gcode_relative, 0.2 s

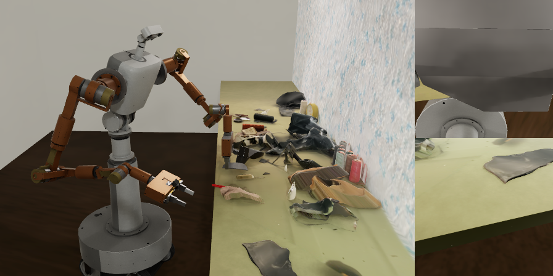R 433 -447 131, 95 3 -33, 3 -100 0, 84. L 462 16 91, 4 -5 -100, 19 -98 6, 77. Camera 967 -1676 873, -32 88 -34, 94 34 0

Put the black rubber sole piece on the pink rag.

T2 G91 G1 X4.3 Y-6.4 Z-0.6 A0.0 B0.0 C0.0 S71.3
